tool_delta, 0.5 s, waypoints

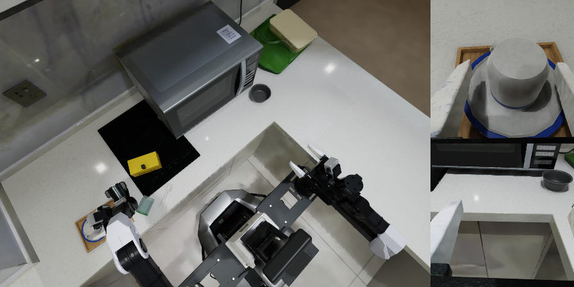R 328 749 227, -65 4 76, 76 3 65, 101. L -488 888 -30, -86 25 -45, -46 1 89, 76. Camera 926, 0 94 34, 100 0 0

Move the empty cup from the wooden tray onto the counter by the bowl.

L501501503500499500434
